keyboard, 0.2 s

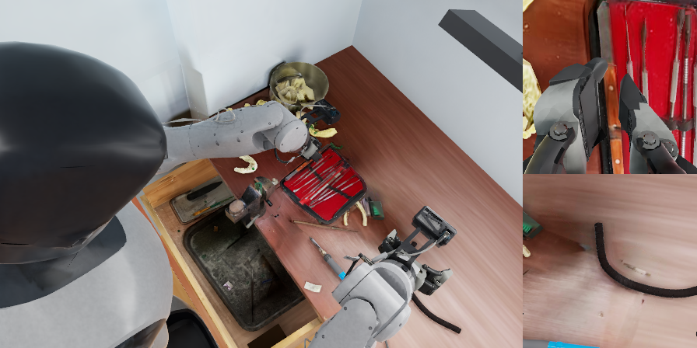R 310 810 293, 59 60 54, 67 1 -74, 121. L 143 962 631, 43 86 27, 62 -6 -79, 7. Camera 994, 0 86 51, 100 0 0

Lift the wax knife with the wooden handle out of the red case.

L> d5 r18 w3 i1 e1 l2 x7
